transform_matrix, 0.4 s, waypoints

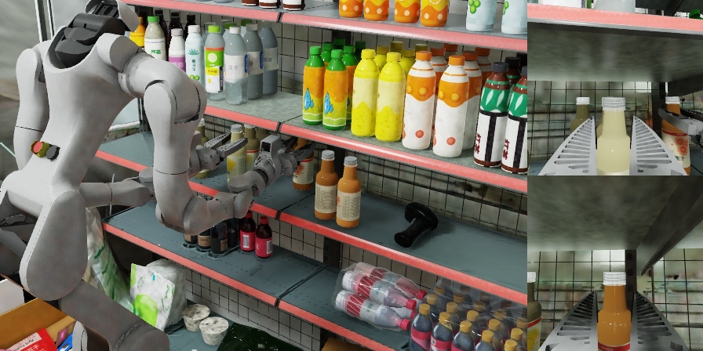R 678 -77 156, 98 7 17, 7 -100 0, 60. L 567 108 156, 98 -11 17, -11 -99 0, 60. Camera -917 -1224 822, 72 59 -37, 64 -77 0
right matrix: -0.169 0.072 0.983 0.678 -0.014 -0.997 0.071 -0.077 0.986 -0.002 0.169 0.156; gripper: 0.060
left matrix: -0.171 -0.108 0.979 0.567 0.014 -0.994 -0.107 0.108 0.985 -0.005 0.172 0.156; gripper: 0.060

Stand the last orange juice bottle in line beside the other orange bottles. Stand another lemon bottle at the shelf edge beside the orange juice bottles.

right matrix: -0.171 0.074 0.983 0.686 -0.011 -0.997 0.073 -0.077 0.985 0.001 0.171 0.159; gripper: 0.037
left matrix: -0.172 -0.110 0.979 0.575 0.019 -0.994 -0.108 0.107 0.985 0.000 0.173 0.158; gripper: 0.036
